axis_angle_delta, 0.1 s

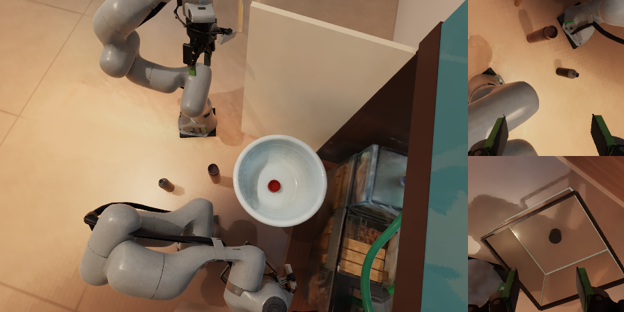R 232 -478 224, 0 10 -99, 27 -96 -10, 63. L 50 223 593, -7 -48 -87, -50 -74 45, 88. Camera 137 -314 1310, 1 30 -95, 100 -5 0

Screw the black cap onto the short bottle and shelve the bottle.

right position: -0.6 -0.9 -2.9; rotation: -0.12 0.75 0.65 3.8; gripper: 6.4
left position: -2.4 -2.6 1.9; rotation: 0.59 0.41 -0.69 9.8
